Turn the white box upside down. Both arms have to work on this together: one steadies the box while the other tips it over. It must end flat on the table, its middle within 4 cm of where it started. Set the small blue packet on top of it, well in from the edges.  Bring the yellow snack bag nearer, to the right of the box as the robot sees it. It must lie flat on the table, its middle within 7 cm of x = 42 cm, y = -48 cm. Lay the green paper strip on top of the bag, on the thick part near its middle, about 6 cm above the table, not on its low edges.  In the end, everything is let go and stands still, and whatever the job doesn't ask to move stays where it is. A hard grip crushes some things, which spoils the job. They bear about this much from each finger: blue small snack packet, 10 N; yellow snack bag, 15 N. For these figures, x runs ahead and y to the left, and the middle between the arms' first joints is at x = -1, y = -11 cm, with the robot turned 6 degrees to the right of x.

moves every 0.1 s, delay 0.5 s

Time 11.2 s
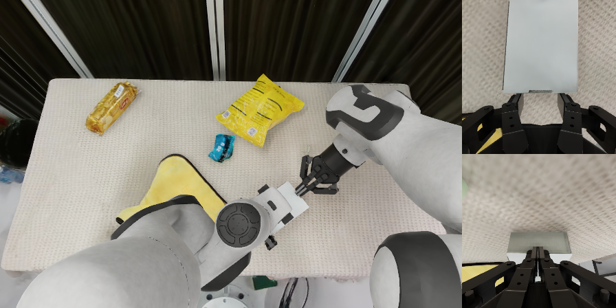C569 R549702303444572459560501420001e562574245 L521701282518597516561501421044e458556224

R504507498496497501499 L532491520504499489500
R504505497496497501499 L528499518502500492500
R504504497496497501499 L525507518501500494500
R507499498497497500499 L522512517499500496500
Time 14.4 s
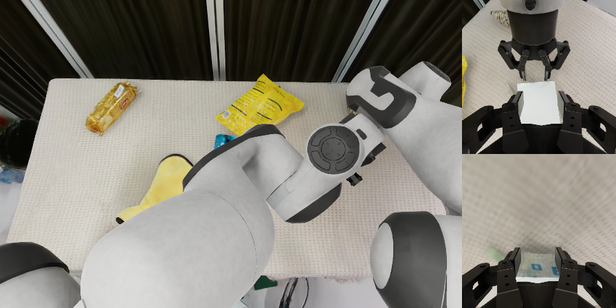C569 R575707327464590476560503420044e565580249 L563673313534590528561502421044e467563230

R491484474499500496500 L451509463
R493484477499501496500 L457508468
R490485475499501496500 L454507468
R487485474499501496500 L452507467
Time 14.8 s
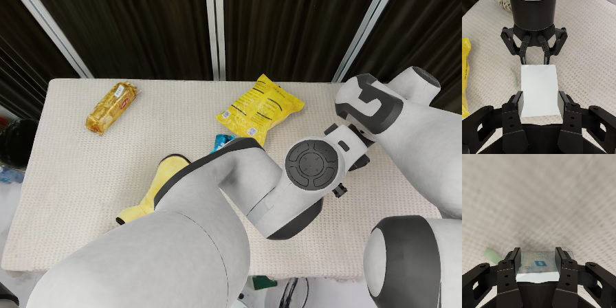C569 R572708325467592478561503421044e563578248 L554673306533590528562502421044e462558225

R483486471499501497500 L449507464
R486486474499501497500 L455508470
R483487473500501496500 L453507469
R481489472501502495500 L451506468
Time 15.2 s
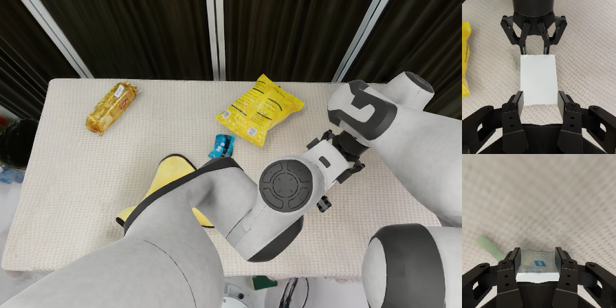C569 R568708321468592477562502421044e561575246 L545673299533590527562501421044e457554219

R479490471502502495500 L450506468
R475491468504502493500 L447506466
R472491466506501491500 L444506466
R480488472505501492500 L455506473
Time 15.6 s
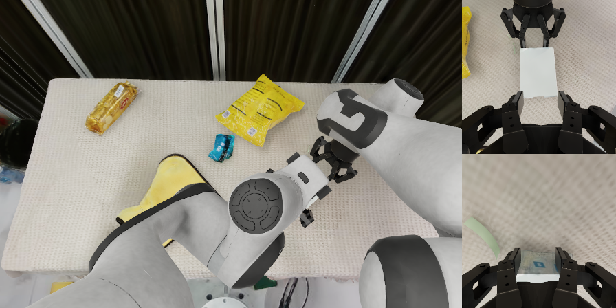C569 R563708316469592477562501422044e558572243 L536672291534590526561500421044e452550211

R484487474505501491500 L460505475
R489487478506502491500 L464505478
R496488482506501491500 L467506481
R499488484505501491500 L469506483
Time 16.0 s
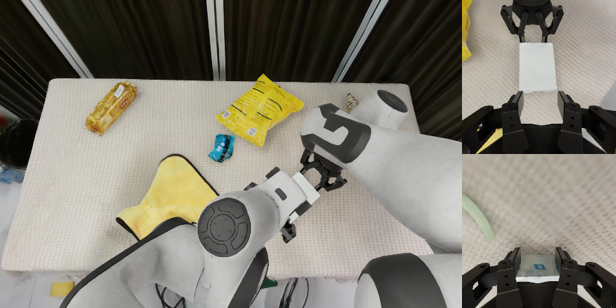C569 R555710310474595480562501421044e555568239 L526672283535590525561498421044e448548203

R506487489503501493500 L473506486
R512487495502501496500 L477506489
R520483502501501497500 L480507491
R527480507 L482507493
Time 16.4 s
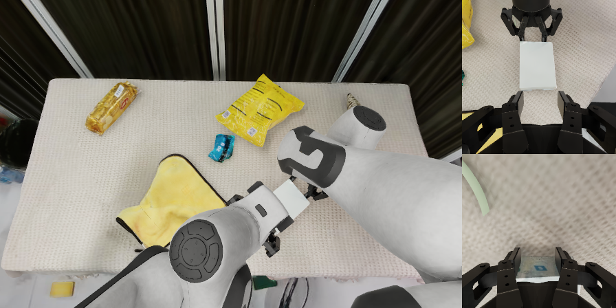C569 R549711306482597487562501421044e551565234 L519671277534590526561500421044e444546195

R529467510 L484507493
R527459511 L484508493
R521459507 L484508493
R516458503 L484508493
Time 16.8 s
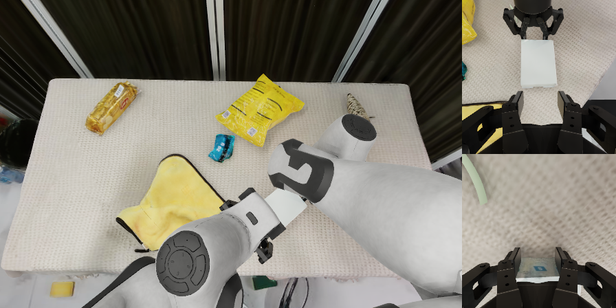C569 R549711305485598489561501421044e550563233 L516671276534590527561500421044e442546192

R512461498 L484508493
R510465496 L486507494
R510468495 L490504496
R510472495497501499500 L495501498
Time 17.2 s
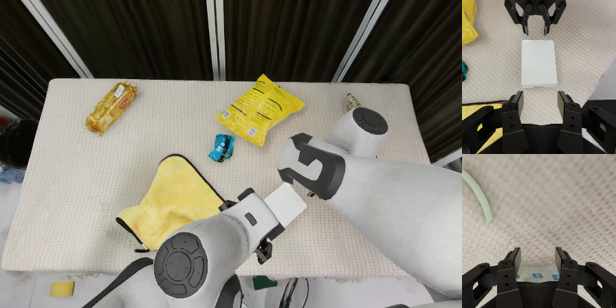C569 R555704309485599491562502421044e552562231 L516671275534590527561500421044e441546191

R511474495497501499500
R511476495497501498500 L501499502
R512477495498501498500 L501499502
R512477495498501498500 L501500502
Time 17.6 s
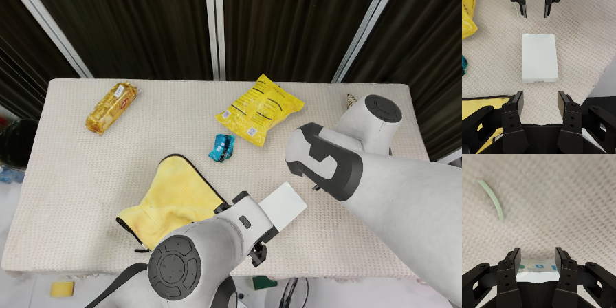C569 R555698310485598491562503421044e553559227 L512673274533591526562500421044e441546190

R511478495 L501500502
R511480494498501498500 L501500502e505501498
R510482494498501498500 L501500502e505501498
R510485494498501498500 L502499502
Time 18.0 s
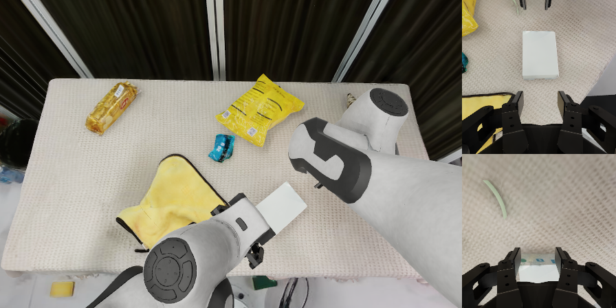C569 R556694311485598491562502421044e554558225 L512672273533591526561500421044e440546189

R510486493497501498500 L503498501
R510486493497501498500 L504498501
R509487495 L503499500
R506490497
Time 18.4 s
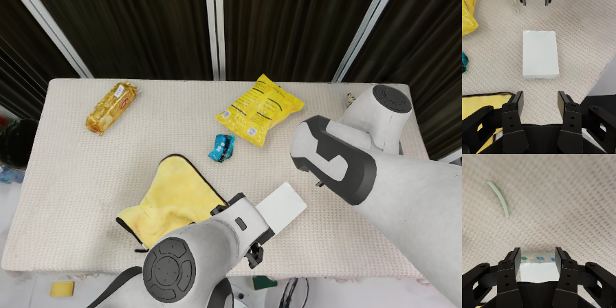C569 R556693311485598491562503422044e554557224 L511673274533591526562500421044e441546189

R502495498
hold
R499503499
R499504499
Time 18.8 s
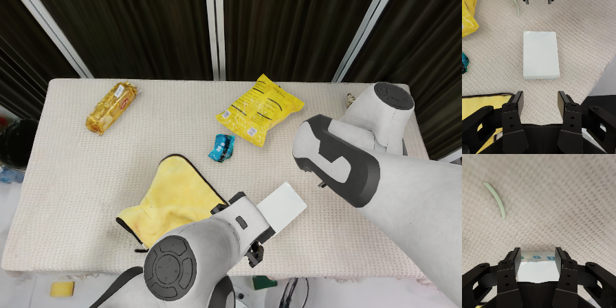C569 R558690310486598489562500421044e554557223 L512672274533591526561500421044e441546189

R499504499
R499504499
R499504499
R499504500
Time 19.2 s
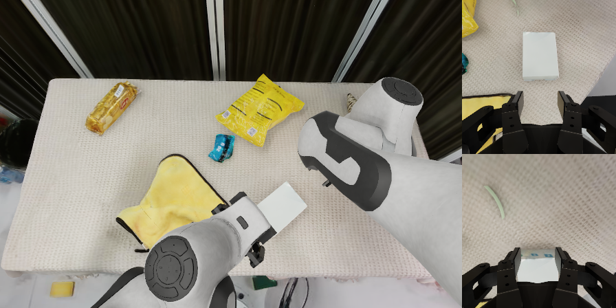C569 R559688309486598489561500421044e555556222 L512672274533591526562500421044e441546189

R499503501
R499502502
R499501502
R500501502
R500500503
R501500503
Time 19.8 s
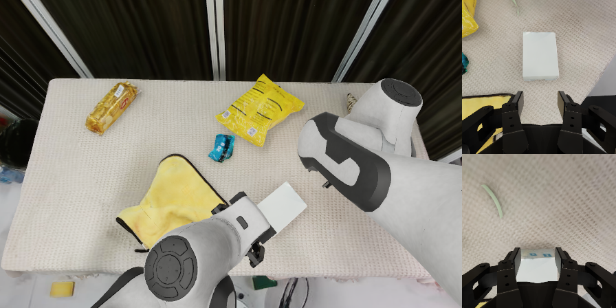C569 R558689309486598488561499421044e555556222 L512672274533591526562500421044e441546189

R501500502
hold
hold
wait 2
R499498512503500500500 L498504510499499500537
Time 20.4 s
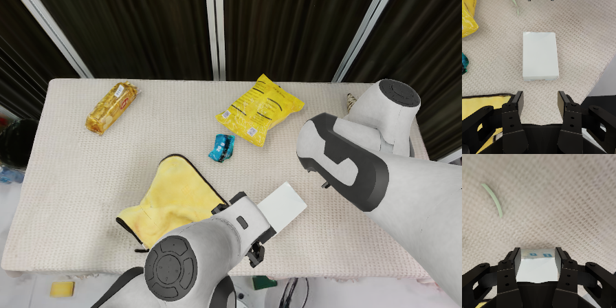C569 R558689309486598489561499421044e555556222 L512672274533591526562500421044e441546189

R498495523505499499500 L496506521498497500537
R496492537506499498500 L495510534498495500536
R495490546506498498500 L495513545497495499523
R496492545505498498500 L497514544497496500510
R496494547504498498500 L498516547497496500500
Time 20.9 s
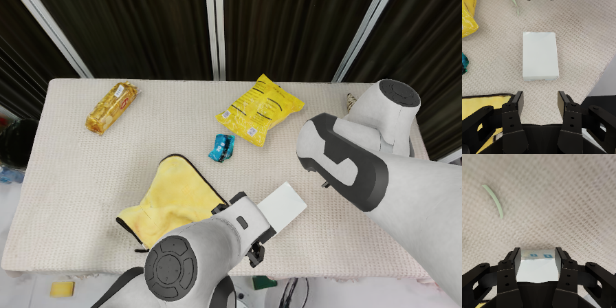C569 R558689310487599490561500421044e555556222 L512672274533591526562500421052e442546190

R497496548504499497500 L499517548498496500500
R497496549504499497500 L499517548498497501500
R497497552504499497500 L497517551498497501500
R496498554504498498500 L496517552498497501500
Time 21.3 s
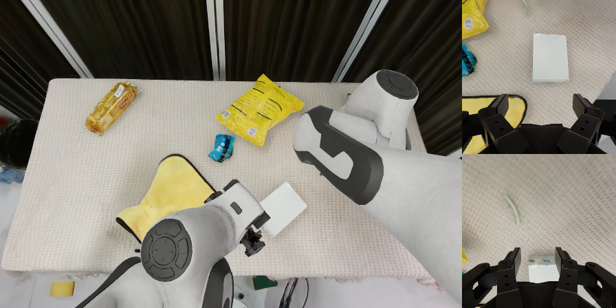C569 R557686320488599496563505422044e554557225 L509673283533591527566498425082e444547195

R497498553504498498500 L497517551498496501500
R497499553504498498500 L497517550498496501500
R497500553504499498500 L498517550498495501500
R497501552504499498500 L498517549498495500500
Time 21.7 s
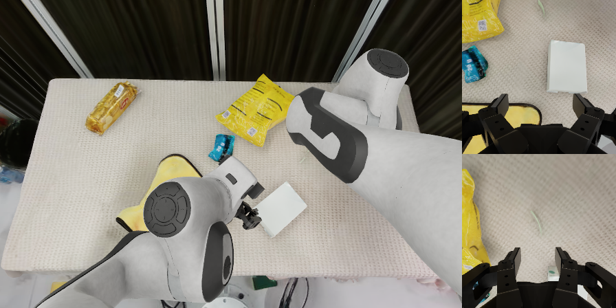C569 R555684333491600501564507423044e552561230 L508676295532591526569497427082e446548206

R497502553504499498500 L497517550498495500500
R497503554504499498500 L497518550498495501500
R497503554503498498500 L496517550498496501500
R496505554503498498500 L496517550498495501500
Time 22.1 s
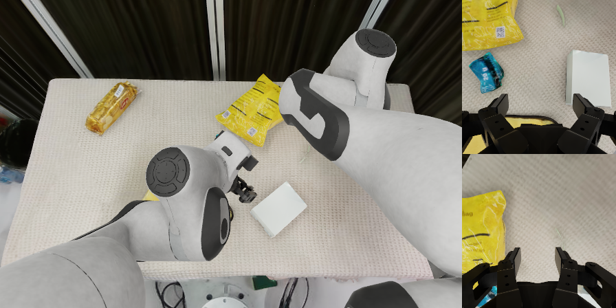C569 R554684349493599508566511425044e550568239 L506680310531591526572496430082e448552218

R496506554503498498500 L496517551498495501500
R496506552503499498500 L497517549498495501500
R497504538 L498514537498496501500
R497503534502499499500 L499514533498496502500
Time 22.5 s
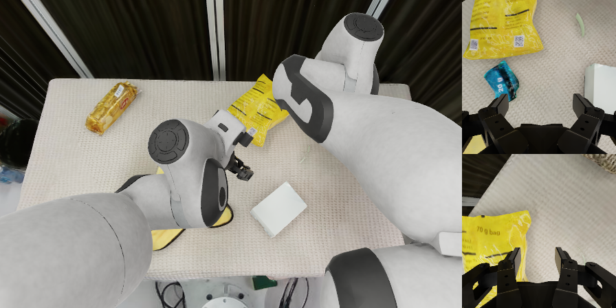C569 R553685361495599513567513427044e550575245 L504683321531592526574494433082e450555227

R498502530502498499500 L499512529498497502500
R498500529 L498511528499497502500
R498499526502499499500 L498510526499497502500
R498499522 L498509522499497502500
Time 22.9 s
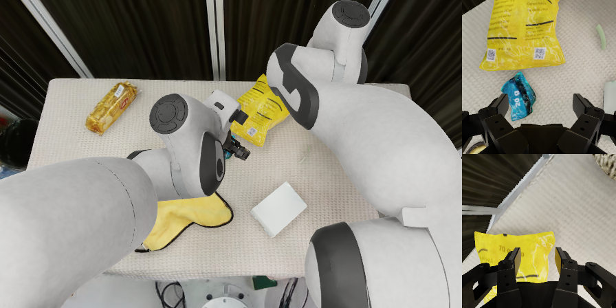C569 R551688375497598517568515428044e549585252 L502686334530592525577492436082e451560235

R497499518501499499500 L499509519499497502500
R497498515501499499500 L499508516499497502500
R497498514501499499500 L499508515499497503500
R498497513502499499500 L498508515499497503500
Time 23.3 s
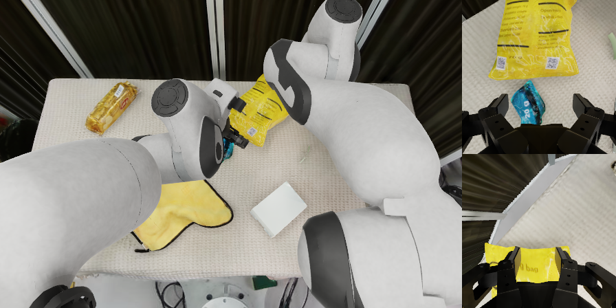C569 R551690382497598520569517429044e549592256 L501688340530592525578491438082e452563239

R498497514 L498508515499497503500
R498497513502499499500 L499508514499497503500
R498497511 L499507511500498503500
R499497509 L500506508500498503500
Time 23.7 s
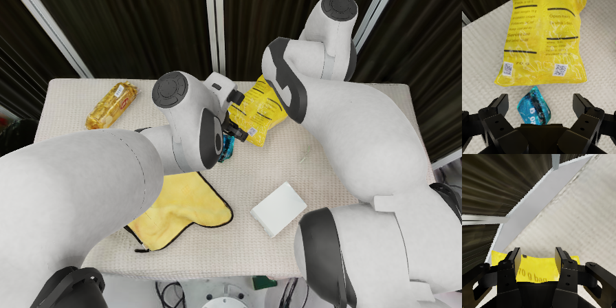C569 R550691387498597523569518430044e549597258 L501689344530592524580490440082e452565242

R499496507 L501506506500499503500
R499495506 L501505505500499503500
R499495505 L500505505500499503500
R499495505 L500505505500499503500
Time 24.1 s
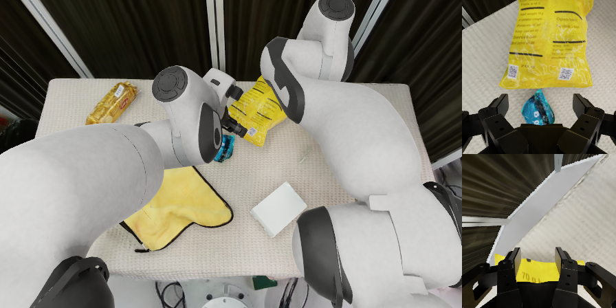C569 R550691389499597524570518431044e549599259 L500690347530592524581489442082e452567243

R499496504 L501505504
R499498502 L501504503
L501502501
hold
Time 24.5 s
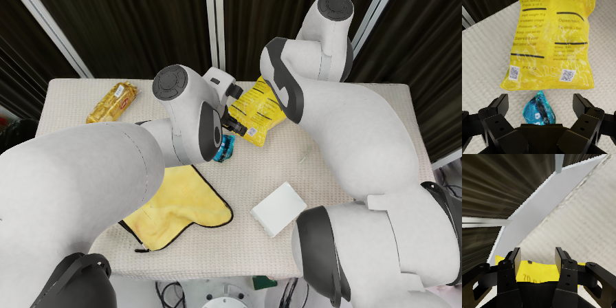C569 R550691390499597525570518431044e549600259 L500690347530592524581489442082e453567244

hold
L499498500
L499498500
hold
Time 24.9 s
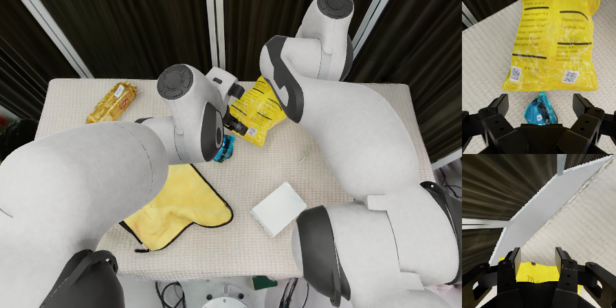C569 R550690391499597526570519431044e549601259 L501691348527593524582491443082e454568245

hold
hold
hold
hold
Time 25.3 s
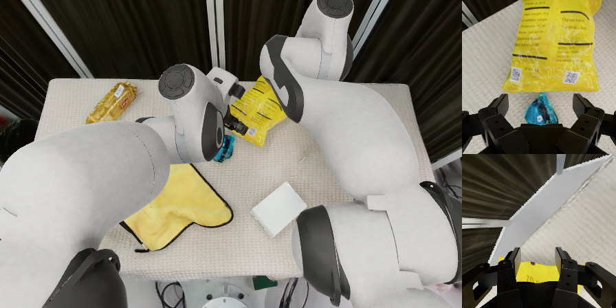C569 R550691391499597525570518431044e549601260 L501691349527593524582491443082e454569245

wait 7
R498512497499501501500 L498512496500502500500
R496525494498502501500 L496526494
R496539494498502501500 L497540494
R497550495 L498552497
R499540499 L500543501
R500534502 L502540504
R500528504 L504534507502502498500
R499519505502500500500 L506526510503502498500
R498515505 L507521512503501498500
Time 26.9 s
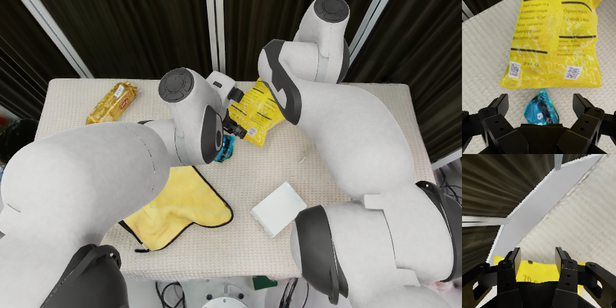C569 R548700388499598521569516429044e549604261 L499699346526594522581491442082e454571248

R496509503501500500500 L508515514503500498500
R494506502500500500500 L510511515503500498500
R492503500499500500500 L512508515503500498500
R491502497 L513507515
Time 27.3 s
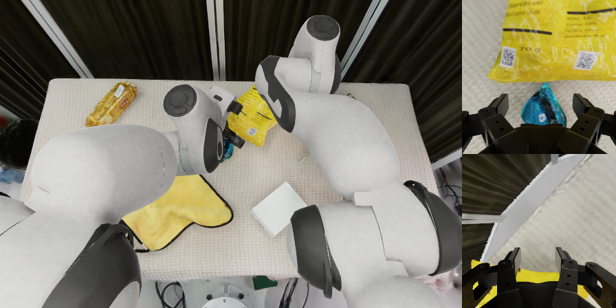C569 R548708387499598520569515429044e549608262 L499707345526594522581491441082e455575251

R492502497498500500500 L513507513
R491502495 L513507513
R491501495 L512506512
R491500496 L512505511
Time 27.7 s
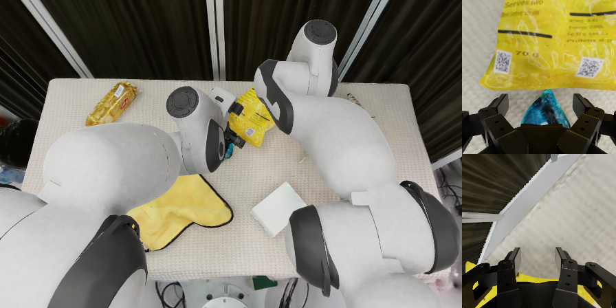C569 R547710386499598519569515429044e549609262 L500709348526594523581492441082e455578253

R491495496 L511499510
R491489496 L511493510
R491475495 L511480510
R491463495 L512466508
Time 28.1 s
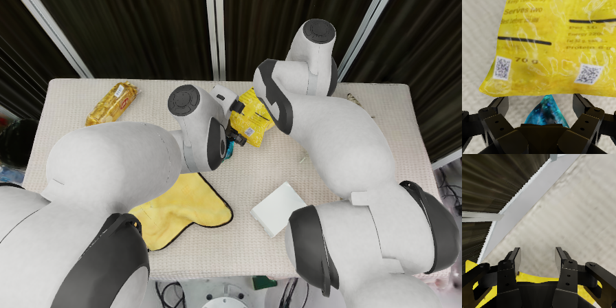C569 R547710386499598519569514429044e549609262 L501709349527594523580491441082e455578254

R491450494 L512452506
R491443492 L512442504
R490458490 L511455502
R489476489497500501500 L510472500
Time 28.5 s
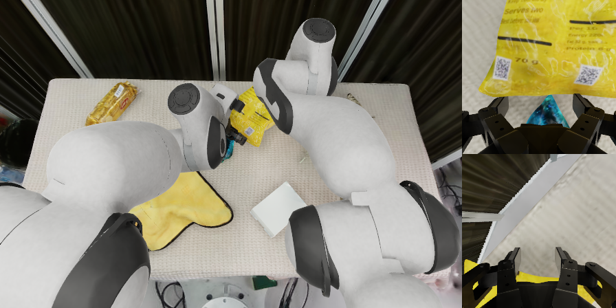C569 R547708386499598519569514429044e549608261 L501708350526594523580492441082e455577253

R489495487497500501500 L509489498
R489506487497500501500 L509500498
R489509488 L509503498
R489507489 L509502500
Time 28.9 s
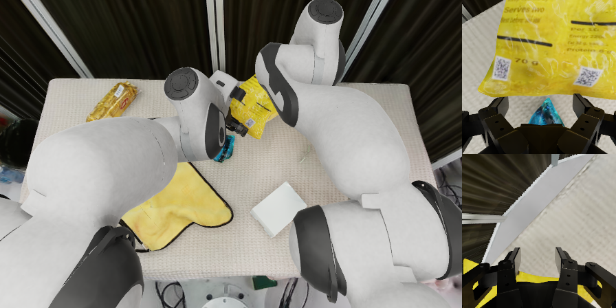C569 R548692388500598520569515429044e549603260 L501695352527593523581491441082e455573249

R488504491 L509501502
R488501493 L509499504
R488500494 L508499504
R488500494 L508498504
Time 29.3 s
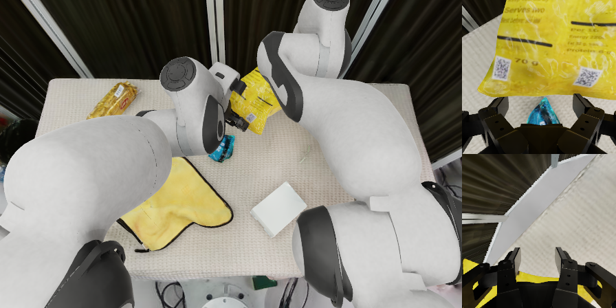C569 R548690387499598519569514429044e549600259 L502692351527593523581491441082e454570247

R494500487496500500500 L515498497
R500500480493500500500 L521498490
R509499471489499500500 L531498479
R515498464487498500500 L538496472503499499500
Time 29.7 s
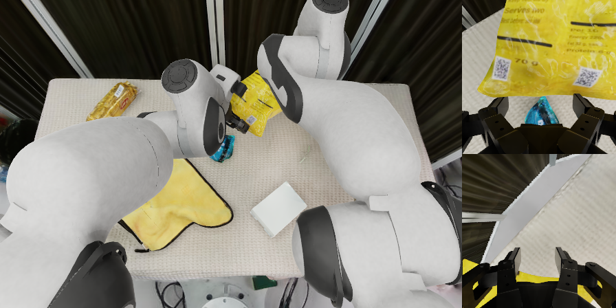C569 R548691386500598518569513429044e550600259 L502692350527594522581491442082e455570246

R510496470489498501500 L532495477503499499500
R509494468491496502500 L532494474503498500500
R508495467493495502500 L532493472503498500500
R510496464493494502500 L533493469503497500500
R513496460494493502500 L536493466504496500500
R514496459496493502500 L537493464504496500500
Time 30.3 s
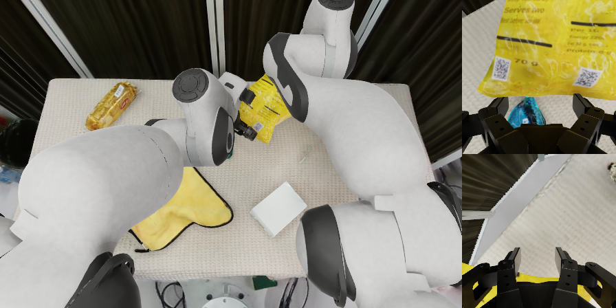C569 R555692379502600507569504427044e551598259 L510694342527594522581490443082e458569243

R514495458497493502500 L537493464504495499500
R507495466499494502500 L528493474504497499500
R507496467500494503500 L527493476504497499500
R508497467500493503500 L527492476504496499500
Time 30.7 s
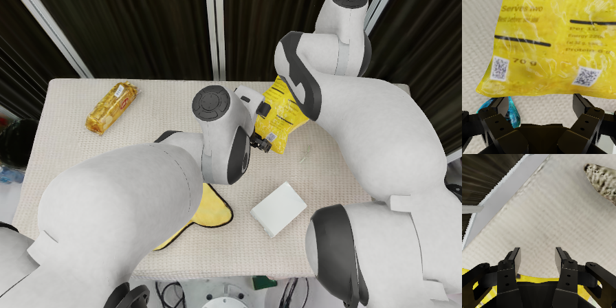C569 R561692373502600502571500430044e553594257 L518694334526594522584490446082e462567239

R511498465500492502500 L531492473504494499500
R508498469500493502500 L527492479504495499500
R510498468501493502500 L529492477504495499500
R511498467501493502500 L529492477504495499500
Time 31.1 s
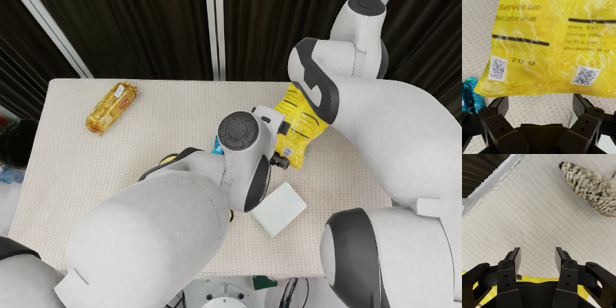C569 R568691364502600499575498434044e556586253 L528694322524594524586490450082e468565232

R513498464501492502500 L532491474504495499500
R510498468501493502500 L526491480504496499500
R511497467501493502500 L528491479504496498500
R512497466501493502500 L528492479504496498500
